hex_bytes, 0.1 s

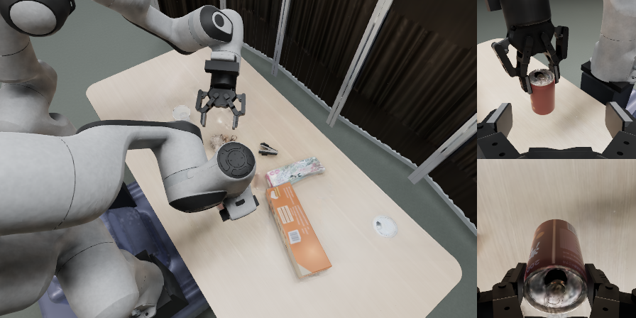R -37 753 338, -11 97 23, -90 0 -44, 48. L -50 654 510, -9 42 -90, -99 0 10, 78. Camera 923, 1 86 52, 100 -1 0

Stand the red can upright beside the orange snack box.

8B683C8C07CA7FA7136F580680780080080080013E
